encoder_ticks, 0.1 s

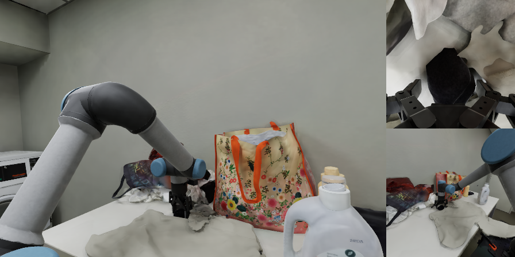R joints -174 -55 93 -128 -90 17, 636 197 17, 0 0 -100, -20 -98 0, 85. Camera -98 -435 440, 81 59 -3, 59 -81 -5
64,1421,3104,596,1024,2246,85

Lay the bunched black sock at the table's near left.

63,1420,3105,596,1025,2246,44
